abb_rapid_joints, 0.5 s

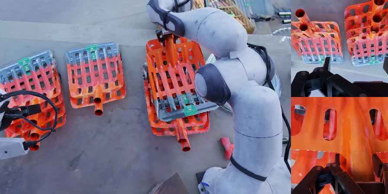R joints 6 47 1 -65 -3 103 4, 715 -241 144, -16 -7 -99, -4 100 -6, 55. L joints 2 -63 9 -161 4 126 4, 347 359 377, 47 -3 -88, -1 100 -4, 88. Camera 65 18 940, 41 -8 -91, -19 -98 0
T_ROB_R: MoveAbsJ [5.7,47.3,0.9,-64.8,-3.5,102.8,4.0], vmax, fine, tool0;
T_ROB_R: g_MoveTo 54.9;
T_ROB_L: MoveAbsJ [1.5,-63.1,9.3,-161.5,4.3,126.2,3.8], vmax, fine, tool0;
T_ROB_L: g_MoveTo 88.4;

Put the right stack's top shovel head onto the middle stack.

T_ROB_R: MoveAbsJ [5.7,46.6,0.9,-66.2,-3.5,103.3,4.1], vmax, fine, tool0;
T_ROB_R: g_MoveTo 54.6;
